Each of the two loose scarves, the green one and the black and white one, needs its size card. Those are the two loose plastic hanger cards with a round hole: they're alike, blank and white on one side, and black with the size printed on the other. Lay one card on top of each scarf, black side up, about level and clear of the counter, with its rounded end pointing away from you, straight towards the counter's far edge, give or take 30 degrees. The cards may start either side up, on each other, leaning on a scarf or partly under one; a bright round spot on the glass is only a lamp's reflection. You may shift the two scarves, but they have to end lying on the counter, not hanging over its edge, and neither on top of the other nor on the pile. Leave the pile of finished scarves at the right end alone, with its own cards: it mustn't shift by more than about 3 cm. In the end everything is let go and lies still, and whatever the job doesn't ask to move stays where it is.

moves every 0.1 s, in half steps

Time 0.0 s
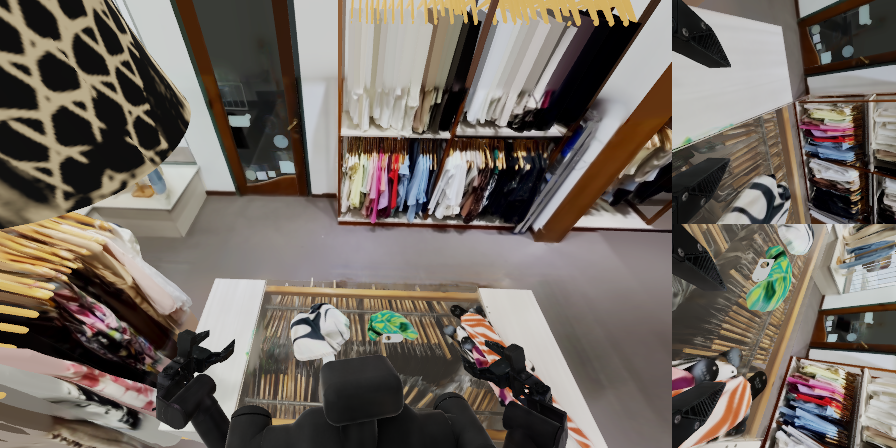C547 R618761343466557575590498543103e588742228 L396763356528557577594499467104e438757256

R476498499500504500500
R452496500498510500500
R413506501498514502500
R391516503498518502500e453462436
R377526503498518504500e482434415
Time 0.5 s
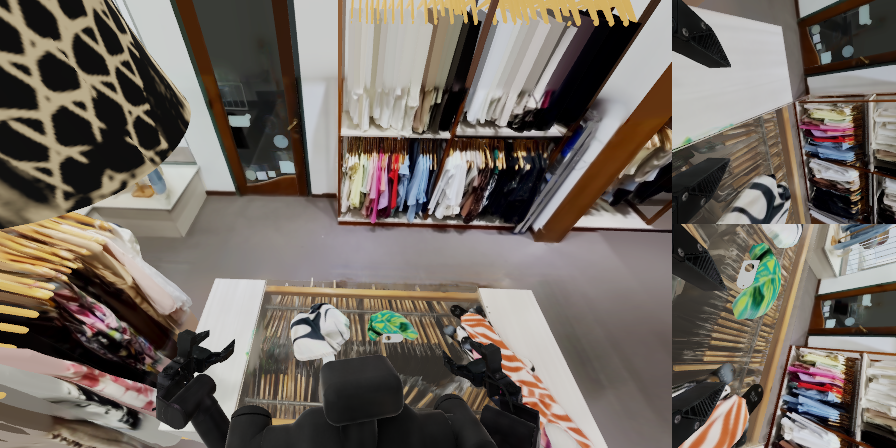C547 R602762345477557579596497529103e579740221 L396763356528557577594499467104e438757256

R376540491492516501500
R376544495494516503494
R375542503496516503494e486470470
R376546507497516506493
R374546513497514506495
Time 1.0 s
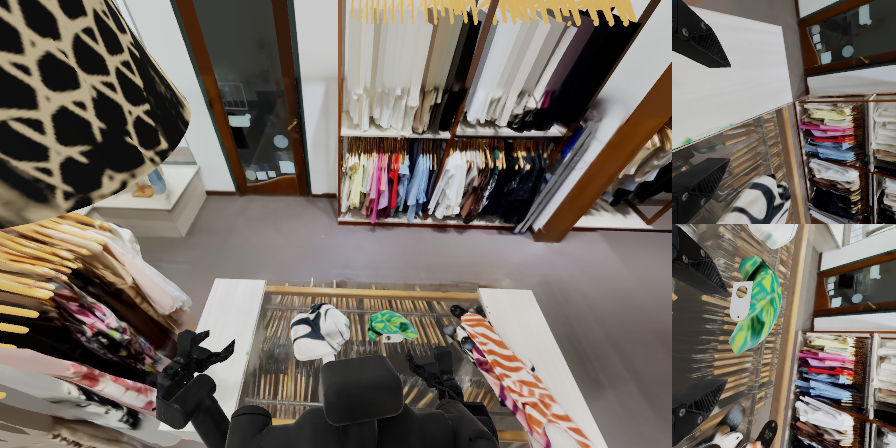C547 R576773346493559580599497511097e576732212 L396763356528557577594499467104e438757256

R380556526499516508500e489530525
R387560537501516508500e491546541
R423554537500510504500
R455540537500506502500
R485518524
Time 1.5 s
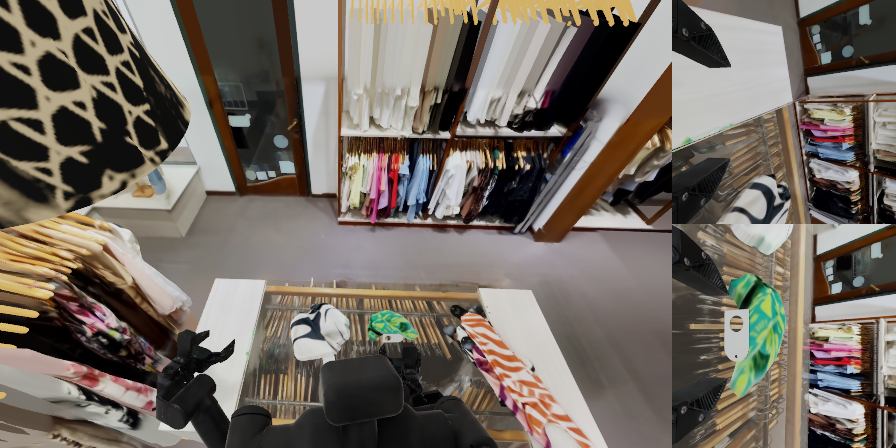C547 R558785354501560580600500500096e571740219 L396763356528557577594499467104e438757256

R493504509e511510511
R500500502e516502504
hold
hold
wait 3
R501510512
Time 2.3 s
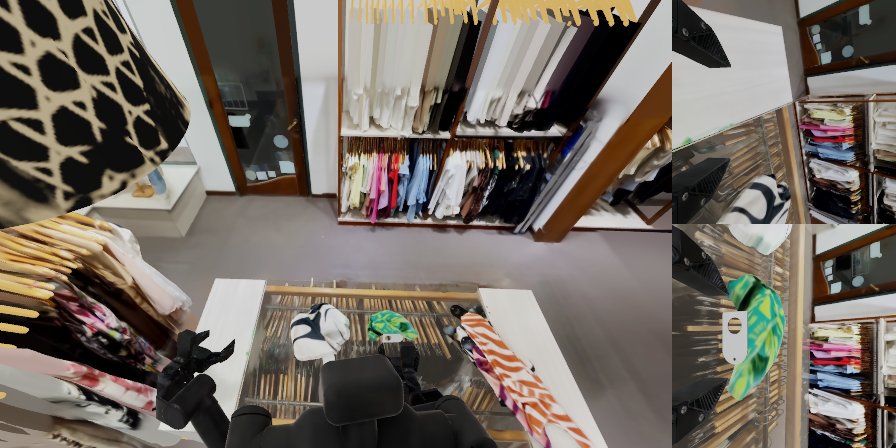C547 R557786355501559580600500499096e573741221 L396763356528557577594499467104e438757256

R501522522
R504536537500502498500 Le479492475
R505544545e534532552 Le472490468
R503536539e545526548 L499504494
R504524531
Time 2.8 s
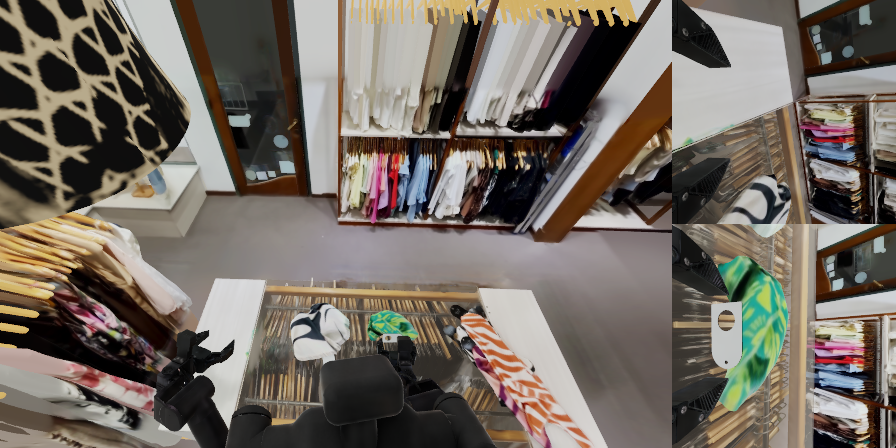C547 R558794363502560580600499498096e578746229 L396763356528557577594499467104e435756252

R502514518 Le477490473
R499508512e532506522 Le472488468
R497504506500500498494e542502519 L498504496
R502502504500498496494
R496502502500498500483
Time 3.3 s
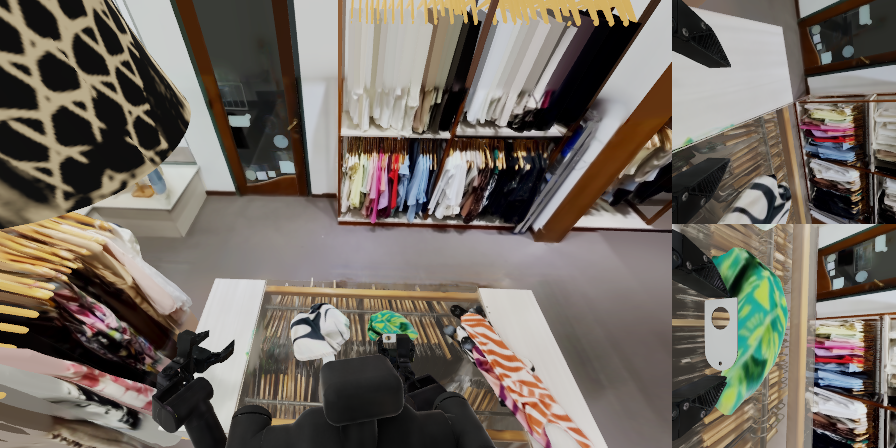C547 R558796365503559580600498498091e583747233 L396763356528557577594499467104e433755249

R498502502500500500485e531498512 Le480490479
R498500500500500500480e540496515 Le479490477
R500500500500498498486
R499494492500498500486
R498490486500500500486
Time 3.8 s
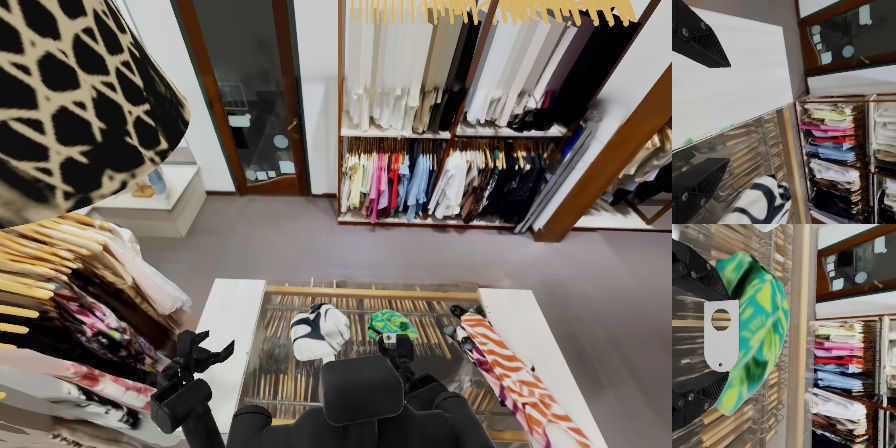C547 R558795365502559581600498499084e588747234 L396763356528557577594499467104e430754247

R499478474e531482490
R498470466e538476485 Le484490484
R499480478 Le486492486
R497496490
R498500496
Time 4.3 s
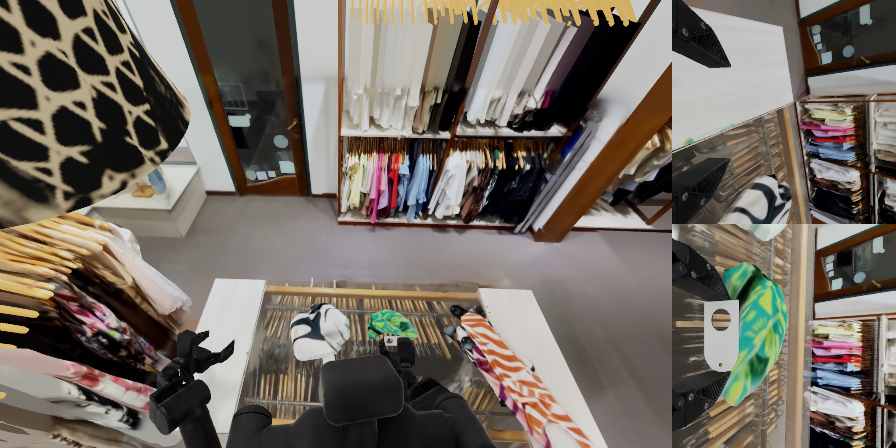C547 R558791360503559581600498498084e592744232 L396763356528557577594499467104e429753245

hold
hold
hold
hold
R494472499496486498490 L502498500
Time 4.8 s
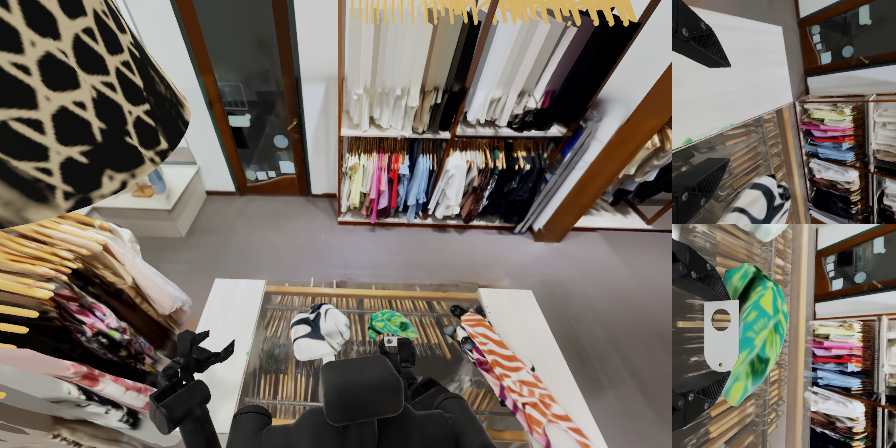C547 R557791359501560580600498500084e594744234 L396763356528557577594499467104e429753245

R488446499493470495490
R469408506497452490490
R447392506498442486490
R426390509504436486490 L524488499500506484500
R415394516509436489490 L547474498500514470500e479494508
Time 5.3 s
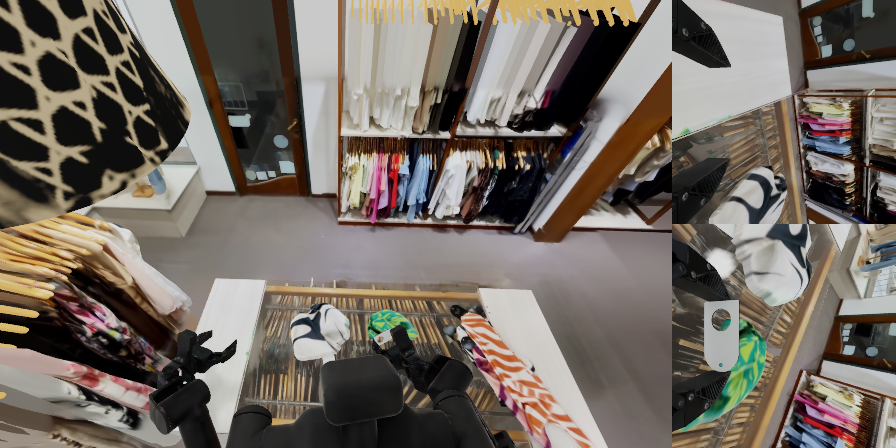C547 R542772357469566568588492547084e608743252 L401762356535555576593491464104e428753246

R406410511511436489490 L575464499500520454492e474494519
R398414512513436492490e557462662 L597464496497526443492
R392426507515436494490e566432653 L611468497495532439485
R398434512521438494490 L615470500493534441488
R389446503522436499490 L615472502489536442484
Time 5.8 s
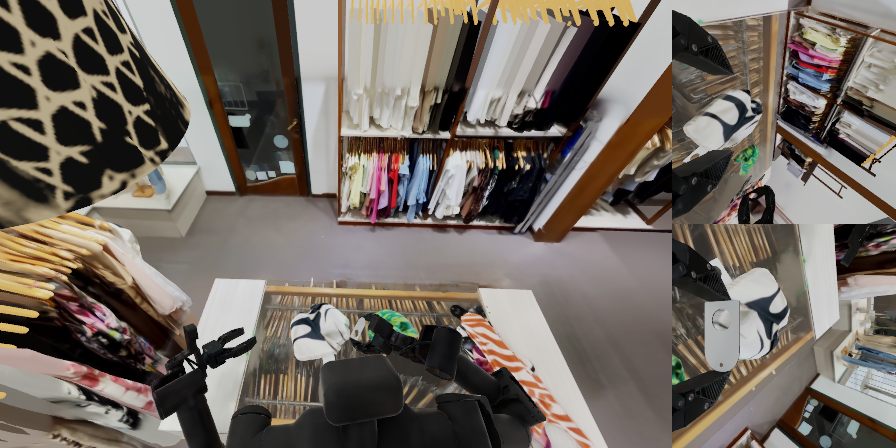C547 R514753357437561548547481586084e619733287 L428754354576529558563446444089e424752253

R385452498522436501490 L617472500487538442489e475492537
R384464496524438501490 L617472500482542445485e473490541
R379466497526440505490 L611480497480544449489
R376480495527440509490 L617474502482546451491
R375488499529442514490 L617474502480548453500
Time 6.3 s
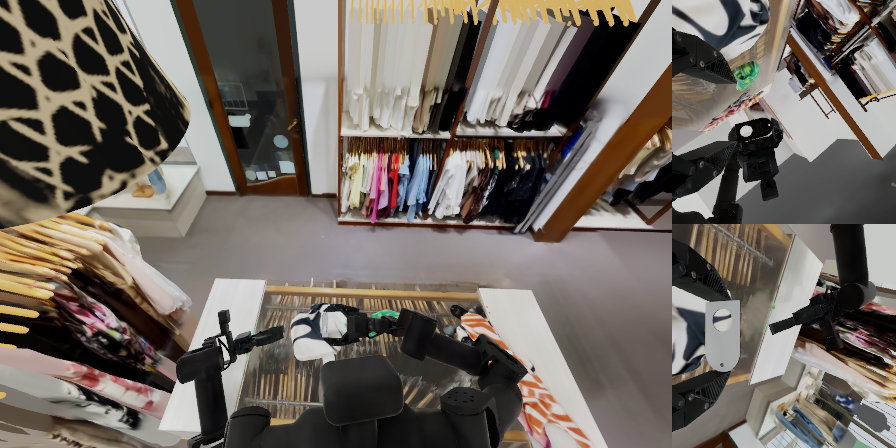C547 R483744355414548519498460591084e615726307 L458748352597492522506418443071e421751265

R405506501521456511490e439528539 L590476503484540466500e486486563
R433514504515470508490e447528524 L566482506489530476500e482482550
R467510504505488505490 L526494505495514491500
R490506503 L509498505
L498498504
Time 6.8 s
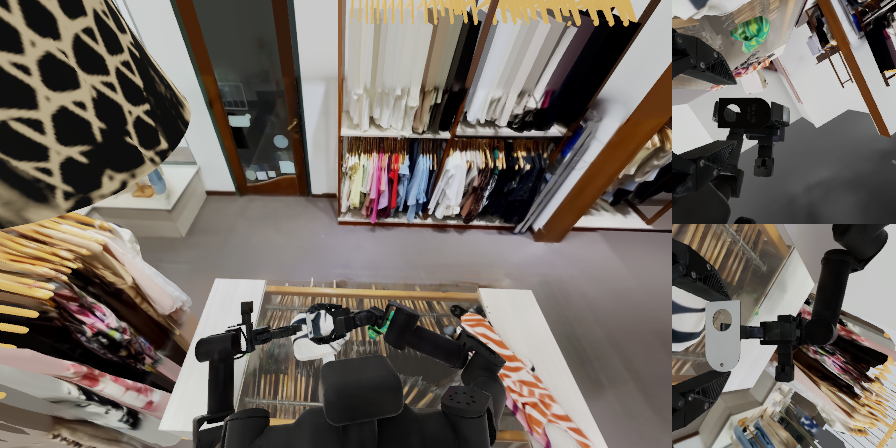C547 R472746355410542507484451586084e606730312 L469745353598479506485415449070e419749274

hold
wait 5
L524494501501504490500
L548486502502508480500
L554486503502508484500
L544488503501502494500e505502505
